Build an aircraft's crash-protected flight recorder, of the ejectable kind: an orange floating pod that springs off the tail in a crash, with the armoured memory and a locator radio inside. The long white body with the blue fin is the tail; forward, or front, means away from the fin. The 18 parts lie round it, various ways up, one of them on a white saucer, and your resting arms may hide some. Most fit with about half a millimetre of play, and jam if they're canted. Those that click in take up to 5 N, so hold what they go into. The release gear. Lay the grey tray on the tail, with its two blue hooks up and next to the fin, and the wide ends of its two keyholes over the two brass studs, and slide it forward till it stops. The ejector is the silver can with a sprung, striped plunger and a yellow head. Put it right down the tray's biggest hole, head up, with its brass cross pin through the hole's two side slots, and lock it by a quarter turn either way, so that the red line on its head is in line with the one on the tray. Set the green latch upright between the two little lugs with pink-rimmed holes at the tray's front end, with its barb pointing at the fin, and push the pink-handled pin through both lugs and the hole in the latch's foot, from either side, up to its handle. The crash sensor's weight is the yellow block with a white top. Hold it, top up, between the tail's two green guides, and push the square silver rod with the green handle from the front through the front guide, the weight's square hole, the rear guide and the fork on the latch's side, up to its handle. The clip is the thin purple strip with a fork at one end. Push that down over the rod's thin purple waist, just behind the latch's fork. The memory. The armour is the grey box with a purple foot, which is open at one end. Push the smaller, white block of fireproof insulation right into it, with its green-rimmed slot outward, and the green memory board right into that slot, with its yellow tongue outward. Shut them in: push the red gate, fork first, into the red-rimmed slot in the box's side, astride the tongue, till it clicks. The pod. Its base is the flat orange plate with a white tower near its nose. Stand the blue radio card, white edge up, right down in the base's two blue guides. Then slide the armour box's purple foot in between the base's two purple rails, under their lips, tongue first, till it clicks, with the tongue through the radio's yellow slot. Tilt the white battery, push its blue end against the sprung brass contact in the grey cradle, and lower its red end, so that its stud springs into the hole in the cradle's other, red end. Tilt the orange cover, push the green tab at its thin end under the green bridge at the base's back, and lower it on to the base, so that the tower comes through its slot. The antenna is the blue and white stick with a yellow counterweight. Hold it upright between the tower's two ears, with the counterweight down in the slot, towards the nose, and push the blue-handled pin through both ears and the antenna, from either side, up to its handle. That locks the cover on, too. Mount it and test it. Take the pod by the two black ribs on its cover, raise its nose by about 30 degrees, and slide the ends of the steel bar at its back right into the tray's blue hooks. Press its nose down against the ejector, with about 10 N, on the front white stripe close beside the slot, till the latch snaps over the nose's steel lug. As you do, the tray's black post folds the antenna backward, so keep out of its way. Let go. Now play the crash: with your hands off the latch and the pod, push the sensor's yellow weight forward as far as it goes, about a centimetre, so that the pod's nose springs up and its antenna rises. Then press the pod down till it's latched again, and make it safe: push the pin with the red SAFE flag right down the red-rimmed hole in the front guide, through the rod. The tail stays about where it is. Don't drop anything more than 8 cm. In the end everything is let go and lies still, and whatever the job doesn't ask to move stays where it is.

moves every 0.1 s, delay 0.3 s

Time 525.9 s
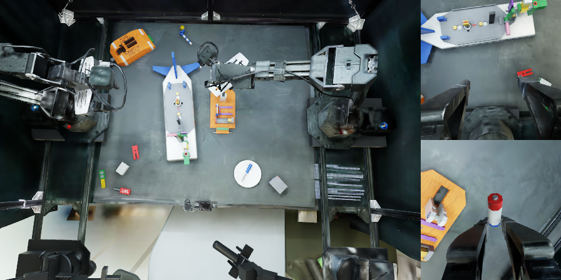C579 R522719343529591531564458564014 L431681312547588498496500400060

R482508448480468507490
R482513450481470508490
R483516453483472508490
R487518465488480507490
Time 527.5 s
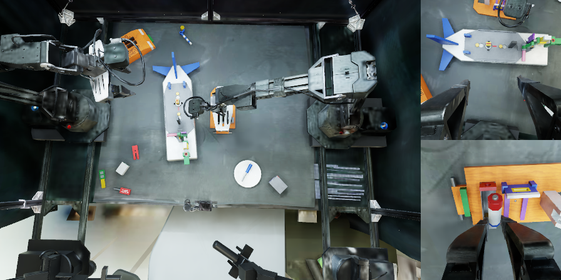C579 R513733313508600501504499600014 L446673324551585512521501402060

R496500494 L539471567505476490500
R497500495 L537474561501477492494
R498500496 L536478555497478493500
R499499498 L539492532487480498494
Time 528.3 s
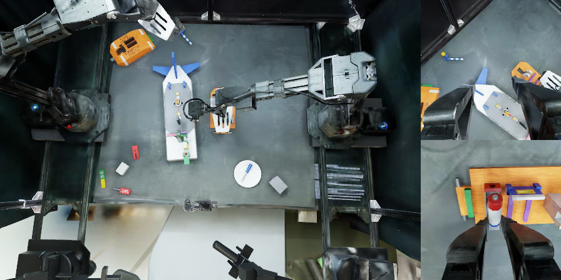C579 R512733312507600500502500600014 L478662359545582535571491430045

L539543477468487511500
L534548476470487511500
L530549477471488511500
L524551477473488511500
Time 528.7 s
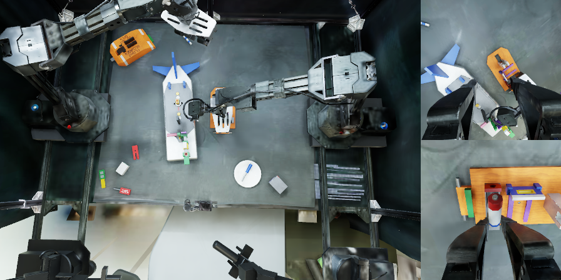C579 R512733312507600500502500600014 L495677352529596507584478451041

L521552477475488512500
L517553478476487512500
L515553478477487512500
L511548482480488511500
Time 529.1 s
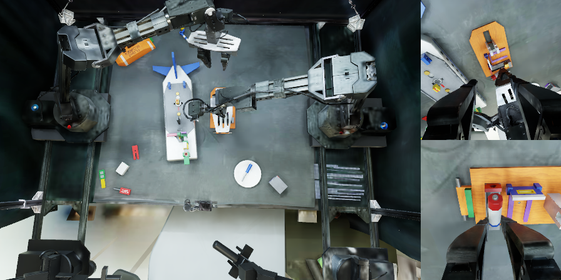C579 R512733312507600500502500600014 L506700342512596475594482472041

L508544485482489510500
L506524491488492506500
L504507497493495502500
L504491501497497499500
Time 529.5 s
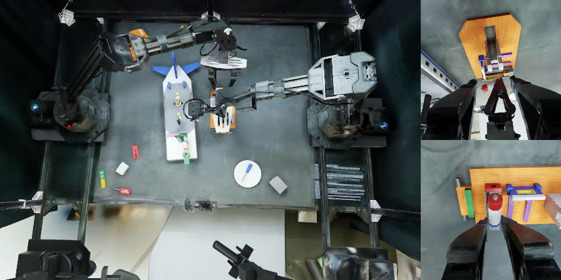C579 R512733312507600500502500600014 L510725334499587451599495490041

L503485503499498498500
L503482504500498497500
L503482505501499497500
L503482505501499497500
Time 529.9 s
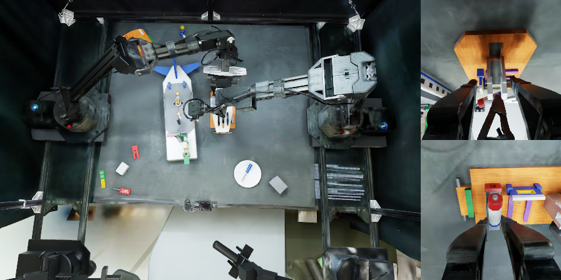C579 R512733312507600500502500600014 L511734331496582443600502495041

L503482505501499497500
L503482504500499497500
L503482504500499497500
L502482505501499497500
L502482505501499497500
L503481505501498497500
L502484504501498497500
L502486503501499497500
L501492501
L501494499
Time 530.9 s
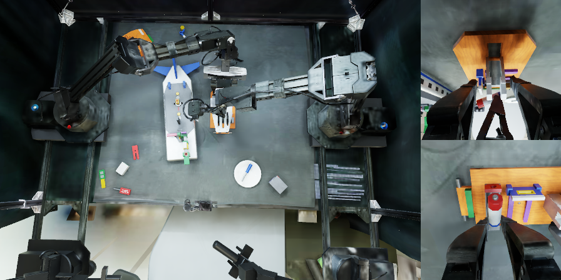C579 R512733312507600500502500600014 L511735331496582443600502496041

L500496498
L500492499
L501491498
L501492497
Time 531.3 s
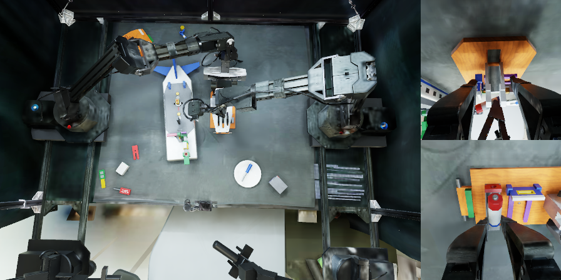C579 R512733312507600500502500600014 L511737331497582444600501497041

L501494496
L501493496
L501491496
L501490496
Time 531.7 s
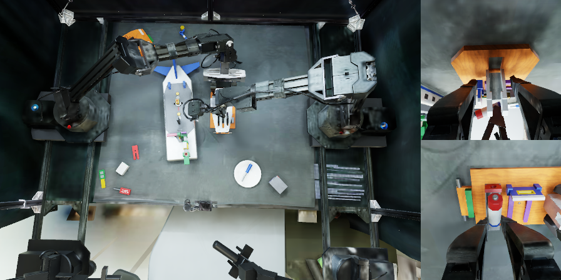C579 R512733312507600500502500600014 L511739331498583444600501497041

L501491495
L501491495
L501491496
L501491496
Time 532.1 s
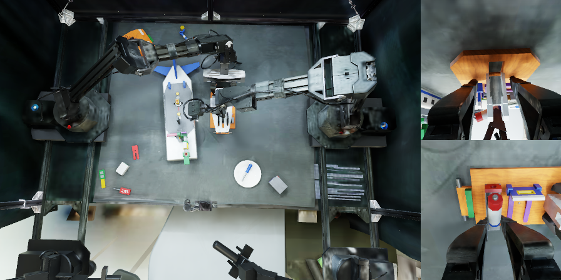C579 R512733312507600500502500600014 L511740331499582443600500498040

L501491496
L501491496
L501491496
L501491496
L501491496
L501491496
L501491496
L501491496500500499460
L501491496500500499460
L499492496501501500474
L498489497501501500478
L498489497501501500478
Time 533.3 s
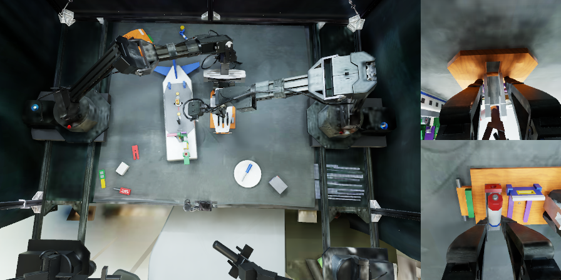C579 R512733312507600500502500600014 L512740331500582443600499498025

L498489497501501500478
L498492498
L497495499502501501490
L497495499
L496498500503501501490
L495501501503501502490
L495501501504501502490
L495500501503501502490
L495500501503501501490
L496500501503501501490
L496500501503501501490
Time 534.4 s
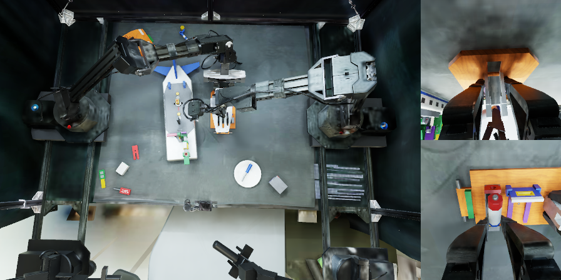C579 R512733312507600500502500600014 L512740331499582443600500498023

L496500501503501501490
L496500501503501501490
L496500501503501501490
L496500500503501501490
L496499501503501501490
L495500501503501501490
L496500501503501501490
L496500501502501501490
L495500501502501502490
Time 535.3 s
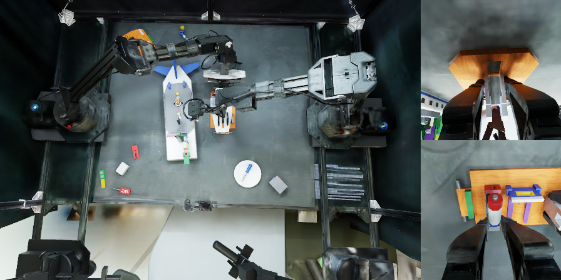C579 R512733312507600500502500600014 L512740331500583444600499498023

R500502499 L495500501502501502490
R501505498499500501490 L495500501502501502490
R501506499 L495500501502501502490
R503508499 L495500501502501502490
R505509499 L495500501502501502490
R506510500 L495500501502501502490
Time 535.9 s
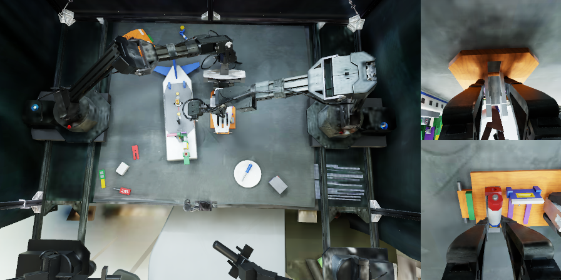C579 R511733312505600500502500600014 L511740331500583444600499499023

R506511500 L495500501502501502490
R506511500 L495500501502501502490
R507509500 L495500501502501502490
R507506500 L495500501502501502490
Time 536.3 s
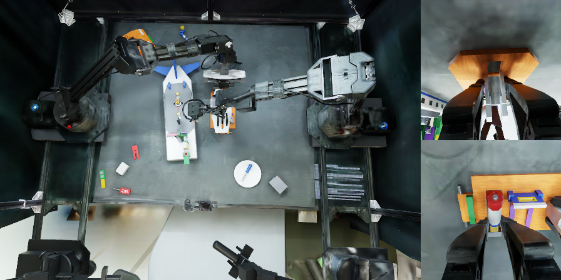C579 R511735311504600499502501600014 L511740331500583444600499499023

R508505500 L495500501502501502490
R508505500 L495500501502501502490
R509504500500500497490 L495500501502501502490
R510503500500500497490 L495500501502501502490
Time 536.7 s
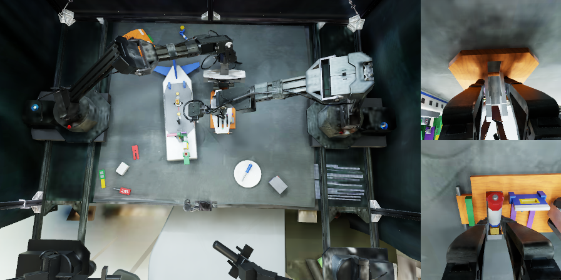C579 R511737311505600499502501600014 L511740331500583444600499499023

R511503500500500496490 L495500501502501502490
R512504500500500496490 L495500501502501502490
R512503500500500496490 L495500501502501502490
R513503500500500496490 L495500501502501502490
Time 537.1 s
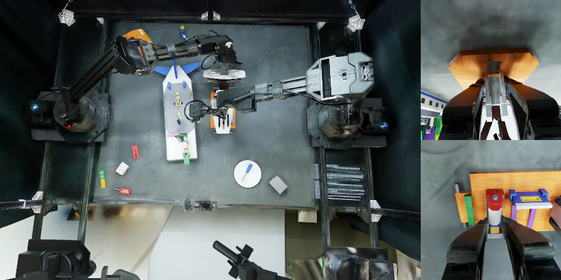C579 R513737311506600499502501600014 L511740331500583444600499499023

R511503500500500495490 L495500501502501502490
R509503500500500494490 L495500501502501502490
R508503500500500493490 L495500501502501502490
R506503500500500493490 L495500501502501502490
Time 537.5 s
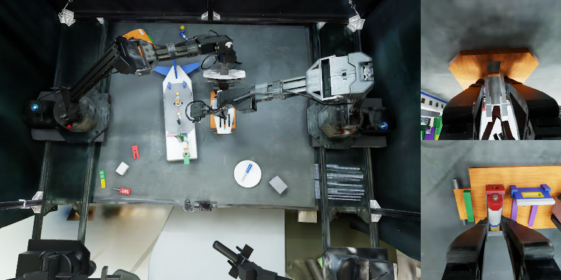C579 R514737311508600499502501600014 L511740331500583444600499498023

R505502500500500495490 L495500501502501502490
R505502500500500496490 L495500501502501502490
R504502500 L495500501502501502490
R504502500 L495500501502501502490
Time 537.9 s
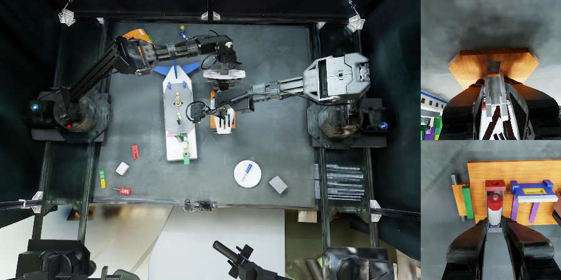C579 R516737311514599499502501600014 L511740331500583444600499498023

R504502500 L495500501502501502490
R504502500 L495500501502501502490
R504502500 L495500501502501502490
R504502500 L495500501502501502490
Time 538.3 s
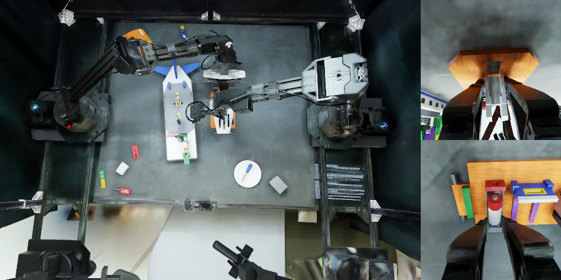C579 R516738311515599499502501600014 L511740331500583444600499499023

R504502500 L495500501502501502490
R504502500 L495500501502501502490
R503502500 L495500501502501502490
R503502500 L495500501502501502490
R502502500 L495500501502501502490
R502501500 L495500501502501502490
R502501500 L495500501502501502490
R502501500 L495500501502501502490
R502501500 L495500501502501502490
R502501500 L495500501502501502490
R502501500 L495500501502501502490
R502501500 L495500501502501502490
R502501500 L495500501502501502490
R502501500 L495500501502501502490
R502501500 L495500501502502501490
R502501500 L495500501502502501490
R502501500 L495500501502501502490
R502501500 L495500501502501502490
R503502500501500498490 L495500501502501502490
R503502500500500497490 L495500501502501502490
R503502500500500496490 L495500501502502501490
R504502500500500494490 L495500501502502501490
R504502500500500492490 L495500501502501502490
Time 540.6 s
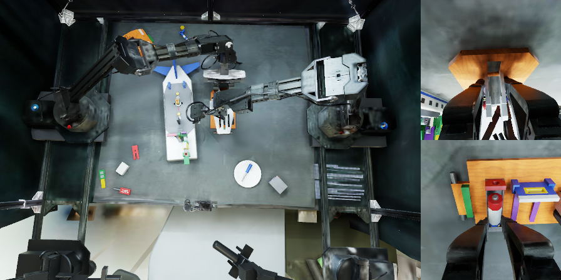C579 R516738311516599499502501600014 L512740331500583444600500499023

R503502500500500490490 L495500501502501502490
R504502500500500489490 L495500501502502501490
R503501500500500490490 L495500501502502501490
R503501500500500490490 L495500501502501502490
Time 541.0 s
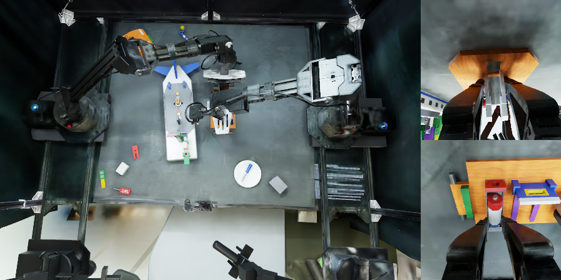C579 R516738311521598499501500600014 L512740331500583444600500499023

R502501500500500491490 L495500501502502501490
R502501500500500491490 L495501501502502502490
R501500500500500494490 L495500501502502502490
R500501500 L495500501502502501490
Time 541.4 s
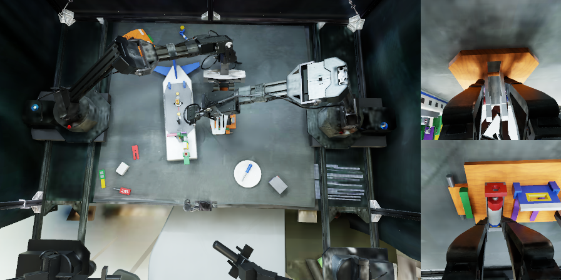C579 R516738311533594499501501600014 L512740331500583444600500499023

R499501499 L495501501502501501490
R498501499501500500490 L495501501502501502490
R498501499 L495500501502501501490
R497501500 L495500501502501501490
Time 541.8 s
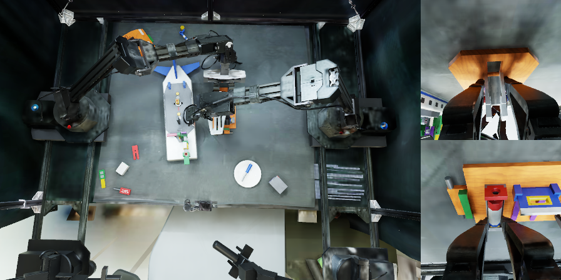C579 R517739311539592499501501600014 L512740331499583444600500499023

R496500499 L496500501502501501490
R495500500 L495500501502501501490
R496500500 L495500501502501501490
R495500500 L496500501502501501490
